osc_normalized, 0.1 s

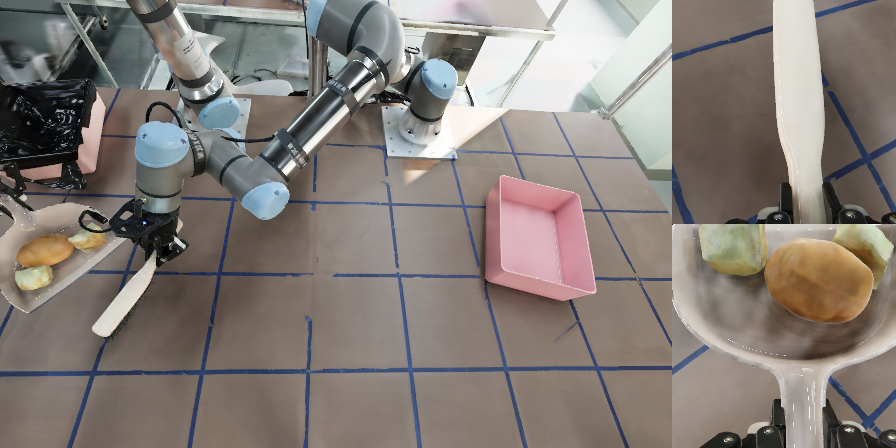R 479 -650 180, 26 34 -90, 78 -63 -1, 27. L 571 -354 143, 29 -33 -90, -39 -90 20, 23. Camera 860 -6 820, -50 8 -86, 2 100 8

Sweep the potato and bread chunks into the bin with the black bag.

[-0.172, -0.005, 0.005, -0.002, 0.002, -0.147, 1.00, 0.024, 0.099, -0.004, 0.011, 0.002, 0.129, 0.99]
